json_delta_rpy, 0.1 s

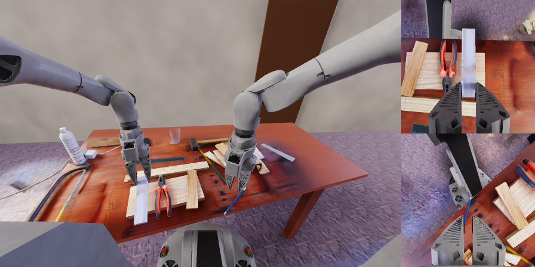R 142 -101 97, 0 0 -100, 47 88 0, 24. L 200 280 71, -16 -4 -99, -29 96 0, 42. Base. Camera -240 26 562, 86 1 -51, 0 -100 -1

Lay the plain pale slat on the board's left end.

{"right": {"position": {"x": 4.4, "y": -4.6, "z": -0.8}, "rotation": {"roll": 0.2, "pitch": -0.1, "yaw": -4.3}, "grip": 0.22}, "left": {"position": {"x": -0.8, "y": 1.9, "z": -11.1}, "rotation": {"roll": -0.2, "pitch": 0.1, "yaw": 0.0}, "grip": 0.22}}
